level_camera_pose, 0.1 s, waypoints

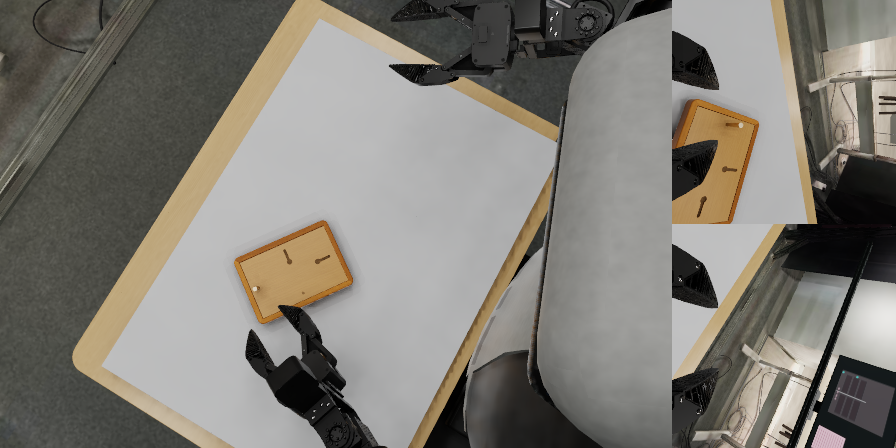R 84 787 415, -92 36 14, 4 -28 96, 60. L -105 938 27, -51 58 64, 76 -5 65, 51. Camera 1025, 0 98 19, 100 0 0
R521697354408536514504472596060 L474734257449558564576495565051

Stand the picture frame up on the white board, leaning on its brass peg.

R522698353408536514503471596060 L474736260450558564576494565050
